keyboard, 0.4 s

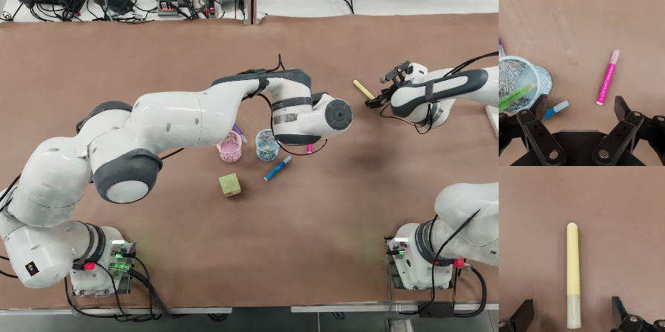R 497 1023 669, -31 87 40, 80 0 61, 84. L 171 905 448, -6 95 31, 97 -2 23, 85. Camera 1038, -1 94 35, 100 1 0

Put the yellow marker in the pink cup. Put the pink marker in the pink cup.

L> d27 f47 s1 i5 e7 j1
